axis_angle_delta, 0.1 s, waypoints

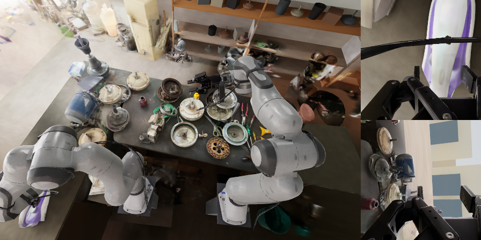R 483 36 473, -17 96 -21, 9 23 97, 56. L -167 877 111, -34 25 -91, 4 -96 -28, 60. Camera -139 45 1180, 50 3 -87, 9 -100 2

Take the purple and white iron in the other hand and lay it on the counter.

right position: 0.0 0.1 0.0; rotation: 0.69 0.16 0.70 0.2; gripper: 5.5
left position: 1.1 -1.0 3.6; rotation: -0.94 -0.27 0.21 0.6; gripper: 6.1
